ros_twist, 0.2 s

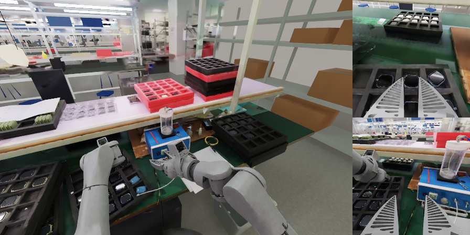R 351 102 185, 67 58 -47, 65 -76 0, 69. L 445 408 59, 54 45 -71, 64 -77 0, 34. Base. Camera -115 26 671, 86 0 -51, 0 -100 0

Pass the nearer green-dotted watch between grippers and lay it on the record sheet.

right_twist: {linear: {x: -0.028, y: -0.010, z: -0.009}, angular: {x: -0.01, y: 0.02, z: 0.05}}
right_gripper: {position: 0.070}
left_twist: {linear: {x: 0.000, y: 0.000, z: 0.000}, angular: {x: 0.00, y: 0.00, z: 0.00}}
left_gripper: {position: 0.035}
cmd_vel: {linear: {x: 0.000, y: 0.000}, angular: {z: 0.00}}
